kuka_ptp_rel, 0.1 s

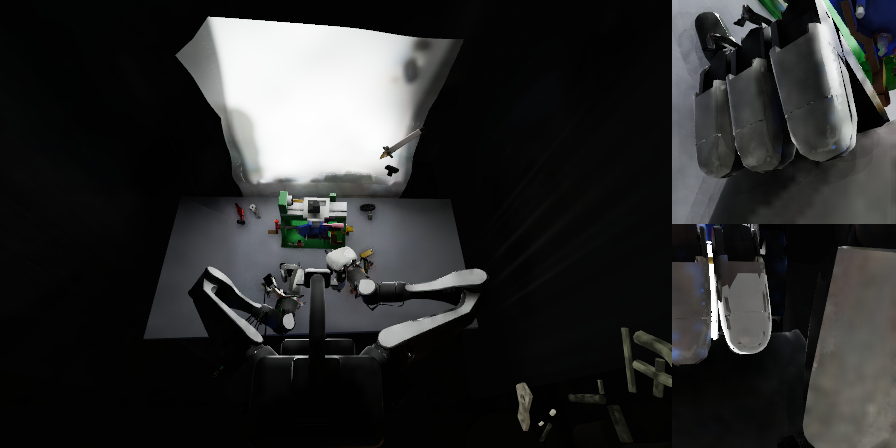R joints -31 -52 19 -99 -49 45, 287 -41 142, -18 62 -76, -97 -24 3, 32, tips 39 103 69, 43 45 75, 26 76 4, 40 74 -8, 53 73 -26. L joints 61 -91 51 130 82 20, 350 181 34, 38 59 -71, 79 -61 -9, 88, tips 30 -132 73, 32 -18 78, 20 -73 12, 33 -72 -2, 47 -71 -16. Camera -172 -18 1301, 51 -3 -86, -1 -100 2

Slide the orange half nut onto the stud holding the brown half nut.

R: PTP_REL {A1 -1.35, A2 0.57, A3 -0.10, A4 -2.95, A5 0.76, A6 -1.65}
R: GRIP(28.2)
L: GRIP(94.0)
